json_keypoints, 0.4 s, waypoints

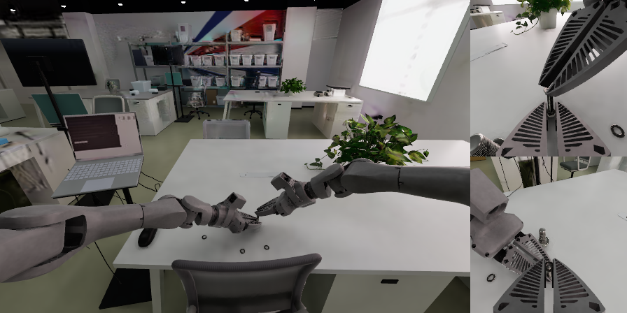R 629 -69 79, 36 61 -71, 86 -51 0, 13. L 630 -63 18, 41 -71 -57, -87 -50 -1, 16. Base. Camera 42 25 630, 89 0 -45, 0 -100 0
{"right": {"points": [586.1, -141.6, 163.7, 615.0, -60.4, 78.7, 643.4, -77.0, 78.8]}, "left": {"points": [580.6, 22.0, 87.1, 614.4, -71.8, 18.0, 645.2, -54.2, 18.2]}, "base": [0.0, 0.0, 0.000]}

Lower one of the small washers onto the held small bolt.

{"right": {"points": [586.5, -139.4, 162.3, 616.0, -59.8, 76.1, 642.0, -75.1, 76.1]}, "left": {"points": [580.9, 22.1, 86.9, 616.1, -70.9, 17.9, 644.0, -54.9, 18.1]}}
